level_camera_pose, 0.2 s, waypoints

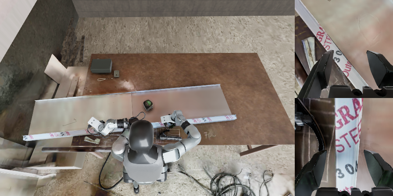R 168 1126 408, -24 97 -3, -11 1 99, 60. L -341 1046 366, -52 73 44, 56 -10 82, 54. Camera 1160, 1 87 49, 100 -1 0
R542782352476597497489501599060 L415761341448573544556490582054

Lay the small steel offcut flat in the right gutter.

L411761335443573538550494587054
